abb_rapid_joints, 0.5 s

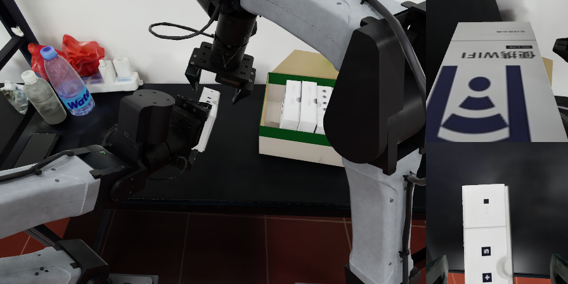R joints 33 117 116 -76 -7 43, 358 28 166, 11 22 -97, -14 -96 -24, 80. L joints -34 61 24 10 -6 -87, 293 59 133, 79 -40 -46, 36 -30 88, 85. Camera -83 -2 555, 62 6 -78, 5 -100 -3
T_ROB_R: MoveAbsJ [32.7,117.4,115.6,-75.7,-7.4,42.8], vmax, fine, tool0;
T_ROB_R: g_MoveTo 80.1;
T_ROB_L: MoveAbsJ [-33.5,61.2,23.8,10.1,-6.0,-86.8], vmax, fine, tool0;
T_ROB_L: g_MoveTo 85.4;

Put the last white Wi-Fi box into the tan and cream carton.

T_ROB_R: MoveAbsJ [34.4,113.9,107.7,-68.5,-7.7,44.4], vmax, fine, tool0;
T_ROB_R: g_MoveTo 80.4;
T_ROB_L: g_MoveTo 44.5;
